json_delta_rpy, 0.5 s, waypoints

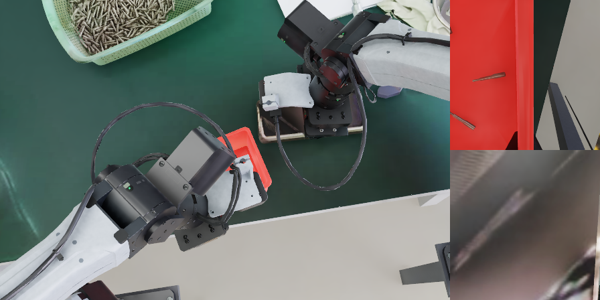R 278 -58 21, 0 24 -97, 100 -7 -2, 74. L 137 122 94, 11 -19 -98, -97 -22 -7, 3. Camera -3 20 839, 29 9 -95, -14 -98 -13

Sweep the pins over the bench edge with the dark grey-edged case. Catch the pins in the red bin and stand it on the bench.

{"right": {"position": {"x": 5.5, "y": -0.6, "z": 0.3}, "rotation": {"roll": 0.0, "pitch": -0.9, "yaw": 0.7}, "grip": 0.60}, "left": {"position": {"x": 23.0, "y": 33.0, "z": -12.0}, "rotation": {"roll": -1.3, "pitch": 0.6, "yaw": -3.2}, "grip": 0.00}}
